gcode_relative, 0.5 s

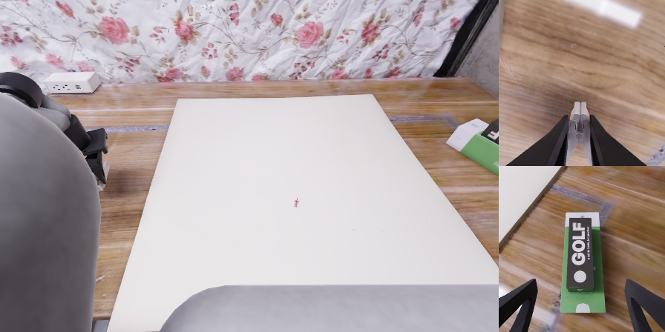R 401 -574 186, 71 35 -62, 44 -90 0, 75. L 386 363 54, -2 -2 -100, -39 92 -1, 18. Base. Camera 65 59 425, 69 0 -72, 0 -100 0

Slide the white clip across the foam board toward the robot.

T1 G91 G1 X0.0 Y0.0 Z0.0 A0.0 B0.0 C0.0 S76.1
T2 G91 G1 X-146.2 Y-3.4 Z1.8 A0.1 B0.5 C4.7 S3.2
